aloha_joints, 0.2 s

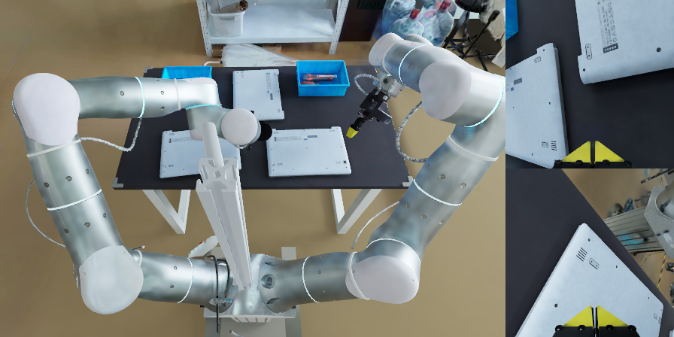R joints 44 -39 -62 92 17 -3 135, 527 -388 99, -45 51 -73, -40 62 68, 0. L joints -26 -49 3 102 86 46 13, 549 -7 94, 59 -6 -80, -80 11 -59, 0. Camera -143 -33 970, 51 2 -86, 0 -100 -2
[-0.454, -0.860, 0.051, 1.775, 1.503, 0.805, 0.222, 0.00, 0.772, -0.676, -1.089, 1.611, 0.290, -0.056, 2.359, 0.00]

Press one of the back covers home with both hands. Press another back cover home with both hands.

[-0.428, -0.882, 0.013, 1.768, 1.351, 0.753, 0.323, 0.00, 0.911, -0.648, -1.141, 1.783, 0.220, 0.115, 2.340, 0.00]
